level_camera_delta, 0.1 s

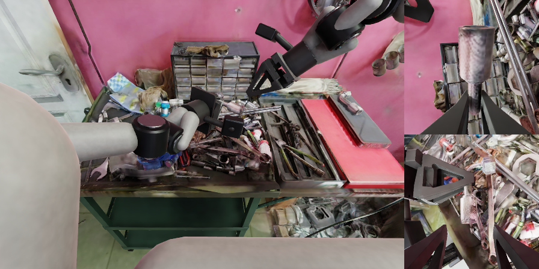R 128 266 410, -67 74 8, 54 41 74, 49. L 48 317 434, 57 26 78, -15 97 -21, 12. Base. Camera 505, 0 71 70, 100 0 0

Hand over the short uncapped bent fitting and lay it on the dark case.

R500502500500500500501 L500500500500500500488 B500500500
